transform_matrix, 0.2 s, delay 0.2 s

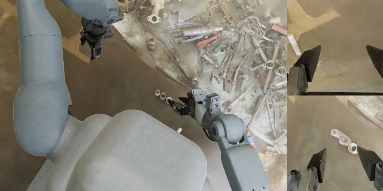R 301 18 122, 11 65 -75, 70 -59 -41, 49. L 283 398 152, -31 17 -94, -46 -89 0, 69. Camera 55 8 1467, 15 9 -99, 52 -85 0
right matrix: 0.711 0.695 0.109 0.301 0.480 -0.592 0.648 0.018 0.515 -0.408 -0.754 0.122; gripper: 0.049
left matrix: 0.830 -0.462 -0.312 0.283 -0.431 -0.887 0.167 0.398 -0.354 -0.005 -0.935 0.152; gripper: 0.069

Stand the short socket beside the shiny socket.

right matrix: 0.942 0.331 -0.053 0.271 0.326 -0.869 0.372 -0.036 0.077 -0.368 -0.927 0.105; gripper: 0.054
left matrix: 0.830 -0.462 -0.313 0.283 -0.431 -0.887 0.167 0.398 -0.355 -0.004 -0.935 0.152; gripper: 0.070
